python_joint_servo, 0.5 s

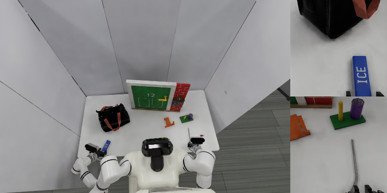R joints -51 121 -99 -119 -154 -53 161, 189 -321 45, 50 -4 -87, -7 -100 0, 16. L joints 26 -109 62 84 117 76 -102, 179 411 33, 45 -22 -87, -43 -90 0, 50. Camera -85 50 1371, 49 -1 -87, -6 -100 -2
right.servo_j([-0.882, 2.115, -1.722, -2.076, -2.687, -0.919, 2.813])
right.gripper.move(0.016)
left.servo_j([0.460, -1.902, 1.076, 1.457, 2.033, 1.323, -1.782])
left.gripper.move(0.050)

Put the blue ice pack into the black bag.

left.servo_j([0.430, -1.919, 1.090, 1.417, 2.057, 1.288, -1.773])
